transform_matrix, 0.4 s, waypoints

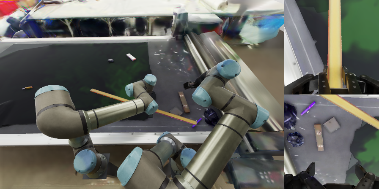R 374 -356 423, 48 2 -88, -2 100 1, 88. L 406 -23 182, 4 20 -98, 90 -43 -5, 33. Camera -109 -38 974, 62 1 -78, -1 -100 -2
right matrix: -0.878 -0.021 0.479 0.374 -0.011 1.000 0.022 -0.356 -0.479 0.014 -0.878 0.423; gripper: 0.088
left matrix: 0.431 0.901 0.044 0.406 0.879 -0.431 0.204 -0.023 0.203 -0.050 -0.978 0.182; gripper: 0.033

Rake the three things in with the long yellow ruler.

left matrix: 0.614 0.788 0.052 0.512 0.781 -0.616 0.101 -0.036 0.111 -0.022 -0.994 0.195; gripper: 0.000
